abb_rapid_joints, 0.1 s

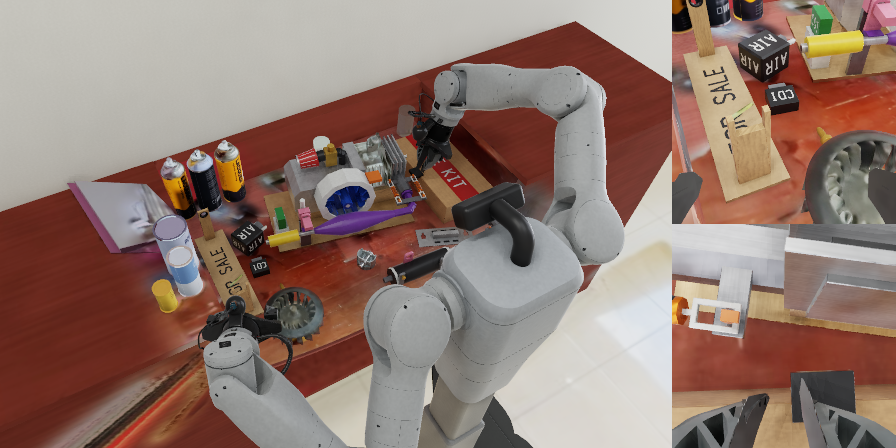R joints -145 62 113 -72 71 5 59, 505 -211 110, 1 28 -96, 100 -7 -1, 21. L joints 132 -63 -166 -128 -19 50 -80, 259 401 195, 75 -33 -57, -39 -92 3, 82. Camera -363 525 1178, 57 -31 -76, -48 -88 0
T_ROB_R: MoveAbsJ [-145.4,61.6,113.2,-71.7,70.8,4.8,59.2], vmax, fine, tool0;
T_ROB_R: g_MoveTo 21.4;
T_ROB_L: MoveAbsJ [131.9,-62.8,-165.9,-127.6,-18.7,49.7,-80.2], vmax, fine, tool0;
T_ROB_L: g_MoveTo 82.2;

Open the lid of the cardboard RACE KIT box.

T_ROB_R: MoveAbsJ [-150.0,62.7,117.0,-63.8,67.0,3.4,63.3], vmax, fine, tool0;
T_ROB_R: g_MoveTo 21.6;
